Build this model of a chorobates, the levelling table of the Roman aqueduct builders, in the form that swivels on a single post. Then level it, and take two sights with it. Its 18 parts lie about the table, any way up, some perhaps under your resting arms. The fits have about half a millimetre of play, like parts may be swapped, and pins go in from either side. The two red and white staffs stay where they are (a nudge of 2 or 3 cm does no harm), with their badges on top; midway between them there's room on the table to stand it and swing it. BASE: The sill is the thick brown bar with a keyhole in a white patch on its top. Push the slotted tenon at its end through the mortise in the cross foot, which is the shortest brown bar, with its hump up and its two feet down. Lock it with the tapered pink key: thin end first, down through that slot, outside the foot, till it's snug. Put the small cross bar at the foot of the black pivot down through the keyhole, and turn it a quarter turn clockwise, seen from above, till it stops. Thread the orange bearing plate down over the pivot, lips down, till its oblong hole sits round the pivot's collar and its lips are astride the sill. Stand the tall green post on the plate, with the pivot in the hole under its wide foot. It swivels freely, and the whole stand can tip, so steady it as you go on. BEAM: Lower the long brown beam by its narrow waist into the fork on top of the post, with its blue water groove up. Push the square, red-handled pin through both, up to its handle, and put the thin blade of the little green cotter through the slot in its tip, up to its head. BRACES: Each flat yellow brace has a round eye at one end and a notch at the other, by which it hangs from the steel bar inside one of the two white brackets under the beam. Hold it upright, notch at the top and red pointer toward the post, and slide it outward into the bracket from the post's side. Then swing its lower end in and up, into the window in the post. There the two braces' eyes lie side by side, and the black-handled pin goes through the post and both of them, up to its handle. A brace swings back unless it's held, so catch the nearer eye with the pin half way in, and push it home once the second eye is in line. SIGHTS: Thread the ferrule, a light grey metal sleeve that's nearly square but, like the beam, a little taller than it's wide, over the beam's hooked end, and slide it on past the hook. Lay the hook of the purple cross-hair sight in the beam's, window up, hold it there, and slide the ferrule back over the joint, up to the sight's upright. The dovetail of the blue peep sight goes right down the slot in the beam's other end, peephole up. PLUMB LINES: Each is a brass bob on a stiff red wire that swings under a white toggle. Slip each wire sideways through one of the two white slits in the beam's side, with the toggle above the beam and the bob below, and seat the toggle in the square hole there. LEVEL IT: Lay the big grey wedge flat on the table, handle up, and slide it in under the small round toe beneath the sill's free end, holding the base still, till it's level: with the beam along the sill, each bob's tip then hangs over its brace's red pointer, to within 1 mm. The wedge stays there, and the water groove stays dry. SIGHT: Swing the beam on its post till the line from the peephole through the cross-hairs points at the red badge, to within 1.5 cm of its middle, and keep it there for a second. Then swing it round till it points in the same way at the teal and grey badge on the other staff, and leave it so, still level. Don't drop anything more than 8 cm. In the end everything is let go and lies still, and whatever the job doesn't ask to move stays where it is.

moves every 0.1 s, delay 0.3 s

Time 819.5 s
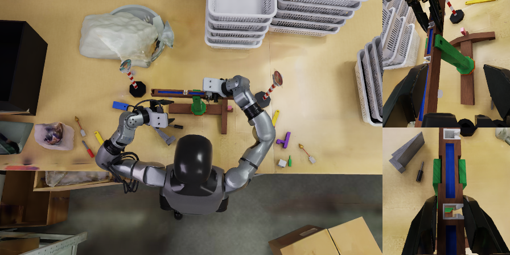C578 R515780351434575502505501600024e565749307 L487767329579552531500551414060e428769284

L471517485504505514500e497503476
L472517486503505513500e497500475
L473515486503506513500
L474513488504506513500
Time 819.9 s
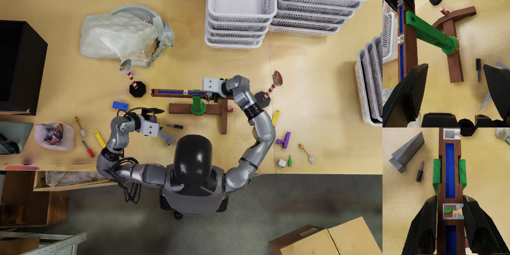C578 R515780351434575502505501600024e565749307 L476775322571565526484551416060e428774277

L473516487502506513500
L469518486503506514500
L466519485504508515500
L458523482504509518500
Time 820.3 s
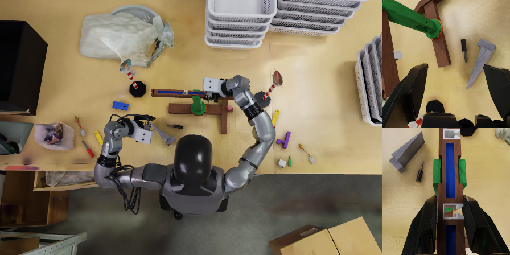C578 R515780351434575502505501600024e565749307 L467782317563575522472548417060e427773268

L452527481503510520500
L446530480503510521500
L444532481503511522500
L443534480501511522500
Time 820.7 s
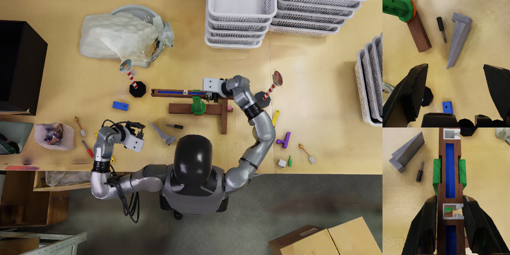C578 R515780351434575502505501600024e565749307 L454790311549585518458542420060e427768259

L443535480500510522500
L451530482499508519500e500501502
L459526485498507516500e499500504
L464522487497506514500
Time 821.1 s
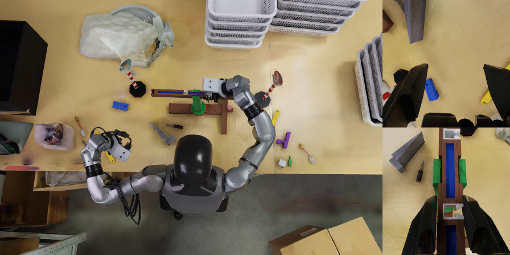C578 R515780351434575502505501600024e565749307 L434801305527594518439531427060e428766255

L467519491499506512500
L468518491498506512500
L468519489497505512500
L468519489497505512500e498491504
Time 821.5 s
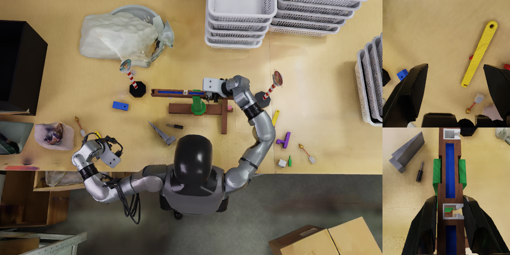C578 R515780351434575502505501600024e565749307 L419810302510598517429520432060e427768257

L464518489496505514500
L462516493497505514500
L464515495498504512500
L465513493497502509500
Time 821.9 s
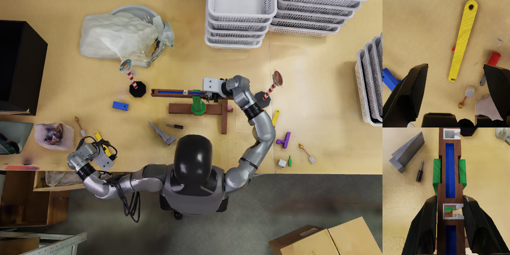C578 R515780351434575502505501600024e565749307 L409816300500598517424512436060e427770260

L468511496498502506500
L475509498498501504500e497479512
L480509497498501503500e498483512
L487508498
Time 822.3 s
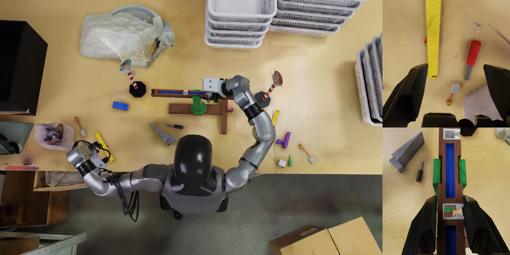C578 R515780351434575502505501600024e565749307 L399822299492598517421504439060e427769262

L490507500
L493504498
L495502497
L497501496
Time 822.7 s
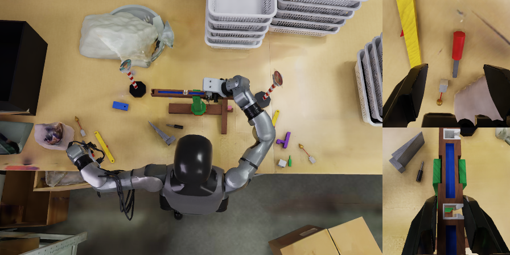C578 R515780351434575502505501600024e565749307 L393824299490598516421502439060e426764267

L497499498
L497499498
L498499498
L498499499
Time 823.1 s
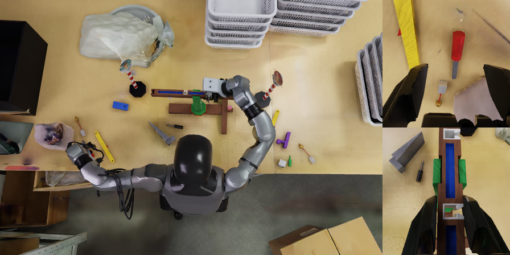C578 R515780351434575502505501600024e565749307 L392825299490598517421502439060e426764268

L498499499
hold
hold
hold
